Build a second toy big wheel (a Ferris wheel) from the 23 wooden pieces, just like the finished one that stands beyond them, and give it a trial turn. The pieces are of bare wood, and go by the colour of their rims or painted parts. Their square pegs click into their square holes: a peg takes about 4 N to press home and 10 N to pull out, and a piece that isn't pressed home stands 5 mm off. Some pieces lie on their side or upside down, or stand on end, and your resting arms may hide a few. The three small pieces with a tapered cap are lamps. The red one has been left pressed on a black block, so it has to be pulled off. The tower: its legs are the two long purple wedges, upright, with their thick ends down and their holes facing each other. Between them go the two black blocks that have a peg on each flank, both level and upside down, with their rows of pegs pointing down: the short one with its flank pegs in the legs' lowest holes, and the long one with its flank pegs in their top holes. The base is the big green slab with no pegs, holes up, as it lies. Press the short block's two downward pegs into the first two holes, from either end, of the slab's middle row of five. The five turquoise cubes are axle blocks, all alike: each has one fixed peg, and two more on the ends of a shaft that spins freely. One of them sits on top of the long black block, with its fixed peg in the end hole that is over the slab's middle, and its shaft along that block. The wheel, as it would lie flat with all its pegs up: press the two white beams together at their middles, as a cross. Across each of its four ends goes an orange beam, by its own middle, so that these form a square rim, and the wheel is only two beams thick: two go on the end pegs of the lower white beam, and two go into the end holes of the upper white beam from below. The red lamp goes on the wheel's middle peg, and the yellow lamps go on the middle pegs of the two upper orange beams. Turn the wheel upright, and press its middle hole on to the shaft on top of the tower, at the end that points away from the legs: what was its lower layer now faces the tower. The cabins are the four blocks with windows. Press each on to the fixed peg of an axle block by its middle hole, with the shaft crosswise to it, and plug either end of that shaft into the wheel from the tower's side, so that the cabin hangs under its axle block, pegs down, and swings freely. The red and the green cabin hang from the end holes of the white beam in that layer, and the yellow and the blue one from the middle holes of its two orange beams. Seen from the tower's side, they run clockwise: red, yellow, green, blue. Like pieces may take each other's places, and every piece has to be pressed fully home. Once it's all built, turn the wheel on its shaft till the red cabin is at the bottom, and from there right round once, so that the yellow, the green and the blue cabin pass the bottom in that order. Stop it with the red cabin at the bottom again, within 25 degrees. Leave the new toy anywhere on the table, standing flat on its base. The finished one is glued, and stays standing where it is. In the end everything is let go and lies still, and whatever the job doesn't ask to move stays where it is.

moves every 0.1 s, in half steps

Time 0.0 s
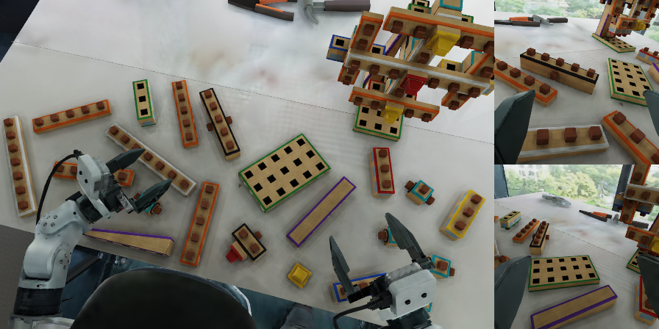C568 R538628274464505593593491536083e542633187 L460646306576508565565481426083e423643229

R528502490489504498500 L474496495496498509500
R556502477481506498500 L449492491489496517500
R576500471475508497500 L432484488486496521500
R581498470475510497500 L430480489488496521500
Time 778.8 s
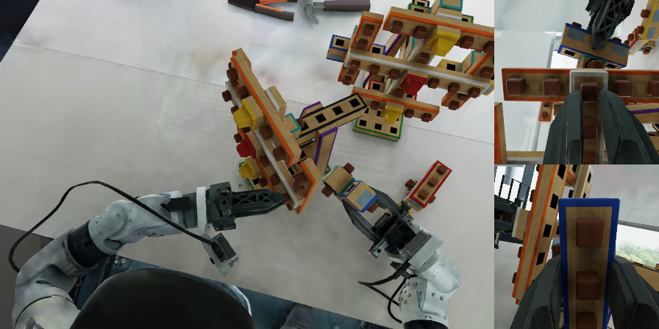C568 R536627287427464558568471568031e557634219 L512625282599498511502600501013e427638258

R485474524500502498490
R491484514
R495494507
hold
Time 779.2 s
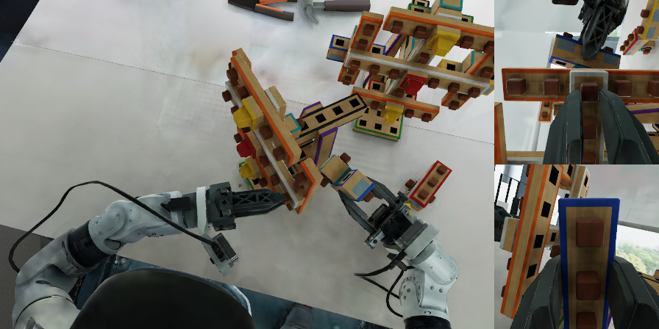C568 R535625289427464559568471567031e558633220 L512625282599498511502600501013e427638258

hold
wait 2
R498500498508498507490
R493502495513494513490
R495502495513496512490
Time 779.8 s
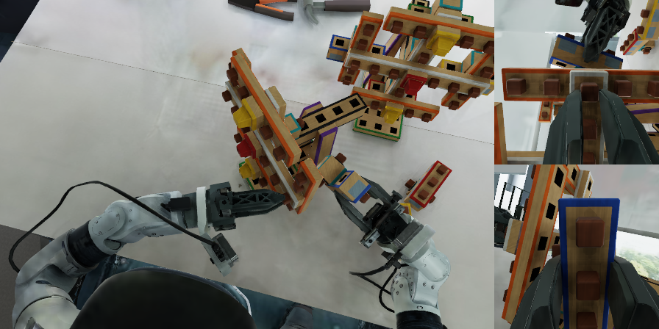C568 R533625289427459555568471568031e555635222 L512625282599498511502600501013e427638258

R497502495510498508490
R492500493508498507490
R490500492508498508490
R495500495505500505490
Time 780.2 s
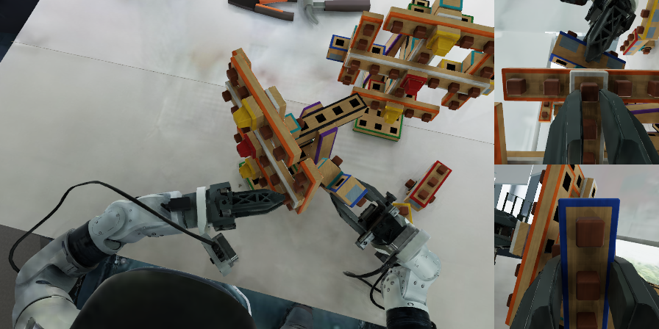C568 R531625288428454552568471568031e553637223 L512625282599498511502600501013e427638258

hold
hold
hold
R497500497
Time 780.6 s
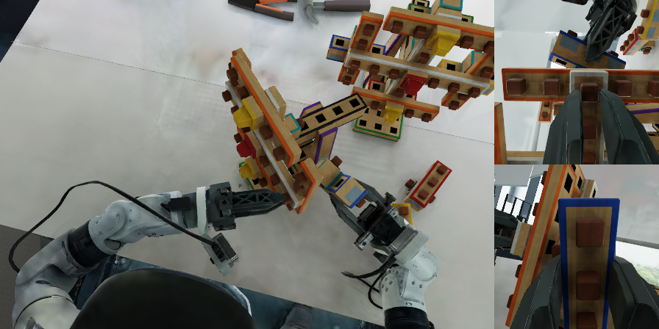C568 R531625288429453552568471567031e553637223 L512625282599498511502600501013e427638258

R492500493
R490500494
R489500494
R489498498
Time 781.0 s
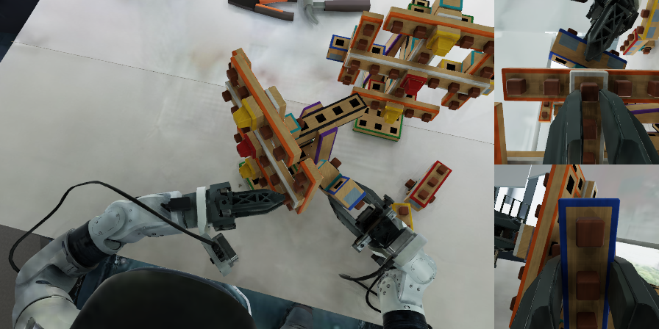C568 R531625287430452553569471567031e553638222 L512625282599498511502600501013e427638258

R490496500
R492494502
R493494504
R493494504
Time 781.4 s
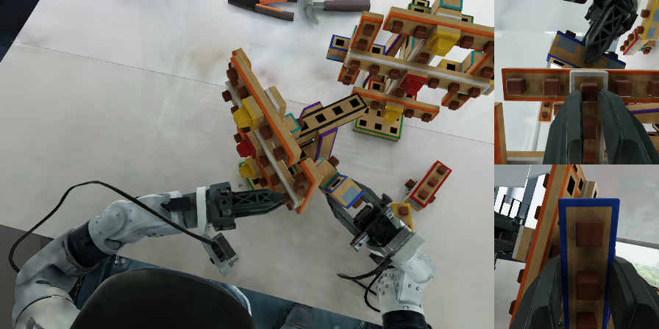C568 R530625288430453553569472566031e553638222 L512625282599498511502600501013e427638258

R493494504
R490492502
R489492498
R489498494498506511490
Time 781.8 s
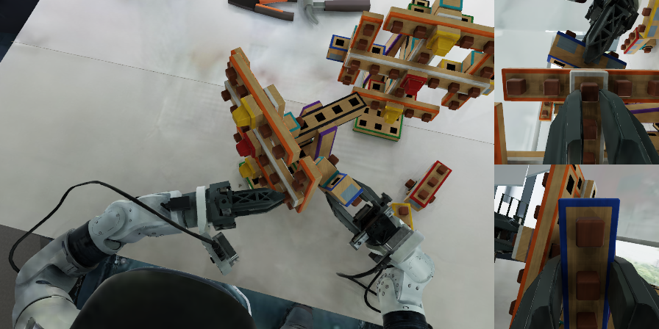C568 R530625288430453554570472566031e553637222 L512624282599498512502600501013e426638258

R489502488496516519490
R489504486493522522490
R489502486492522520490
R488500490495516515490
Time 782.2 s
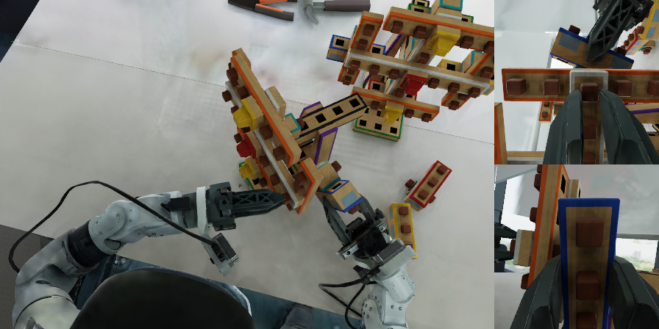C568 R529626286444448565581485557031e551640214 L512625282599498511502600501013e426638258

R490502490496516517490
R490504490494520520490
R490502490493514516490
R490500492497506505490
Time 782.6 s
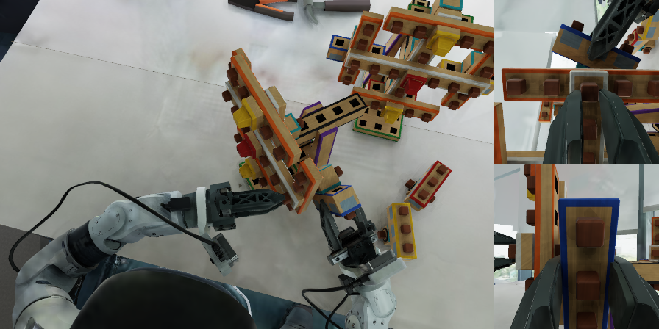C568 R529627285459446574588498547031e547642209 L512625282599498511502600501013e426638258

R491500496
R493500495
R493500495
R493500495
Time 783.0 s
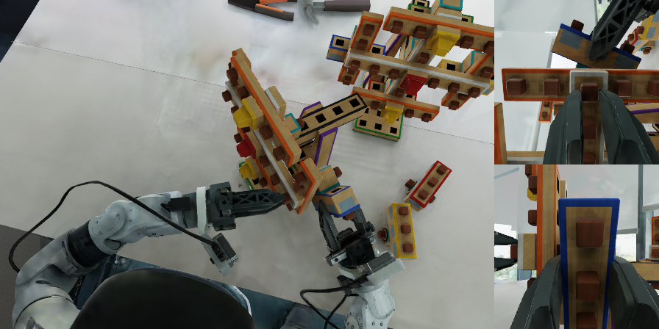C568 R528627285460446574588498547031e547641209 L512625282599498511502600501013e426638258

R495500497
R496500499
hold
R495500497502496500490
R491500496502496498490 L498500502
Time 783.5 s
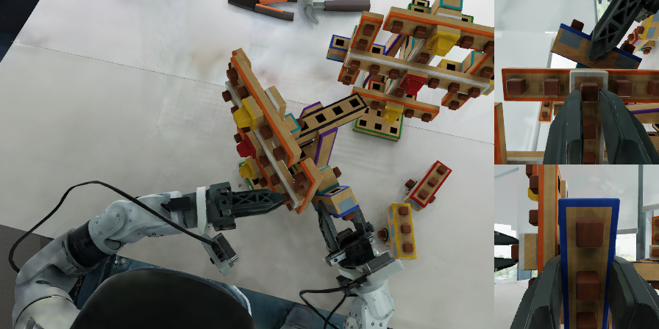C568 R528627285460446574588498547031e547641208 L512625282599498511502600501013e426638258

R484502493501492496490 L499500504
R475502491503490493490 L499500506500498500490
R464502485502486491490 L500498508500496500490
R457502483504484489490 L500498510498494500490
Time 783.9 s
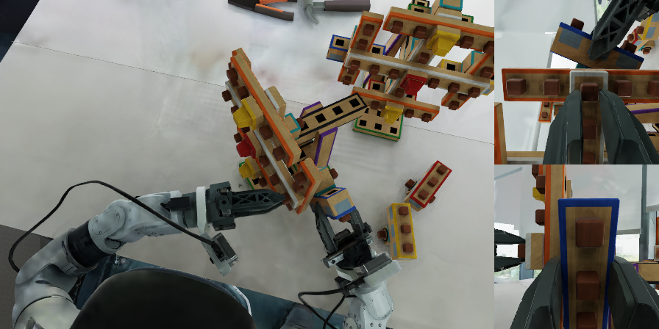C568 R527627284458446573588497548031e547641208 L512625282599498511501600501013e426638258

R460504484504484489490 L500498510
R462502486504484489490 L500498510
R462502486504484489490 L500498510
R471502490502486491490 L500500508
